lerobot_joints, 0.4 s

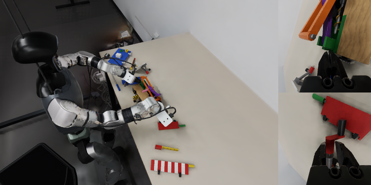R joints -49 -6 -22 34 87 13 -68, 433 -163 52, 55 3 -84, -83 -7 -55, 17. L joints -50 49 -62 2 -17 31 -7, 404 85 58, 76 -34 -55, -64 -32 -69, 0. Camera 117 -545 792, 26 58 -77, 92 -40 0
{"right_j1.pos": -48.5, "right_j2.pos": -6.2, "right_j3.pos": -21.7, "right_j4.pos": 34.5, "right_j5.pos": 87.0, "right_j6.pos": 13.4, "right_j7.pos": -68.3, "right_grip.pos": 20, "left_j1.pos": -50.1, "left_j2.pos": 49.0, "left_j3.pos": -61.6, "left_j4.pos": 1.5, "left_j5.pos": -17.0, "left_j6.pos": 31.1, "left_j7.pos": -6.9, "left_grip.pos": 0}

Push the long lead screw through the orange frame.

{"right_j1.pos": -48.5, "right_j2.pos": -6.2, "right_j3.pos": -21.7, "right_j4.pos": 34.5, "right_j5.pos": 87.0, "right_j6.pos": 13.4, "right_j7.pos": -68.3, "right_grip.pos": 0, "left_j1.pos": -50.3, "left_j2.pos": 47.9, "left_j3.pos": -61.3, "left_j4.pos": 1.8, "left_j5.pos": -17.1, "left_j6.pos": 32.1, "left_j7.pos": -6.0, "left_grip.pos": 0}
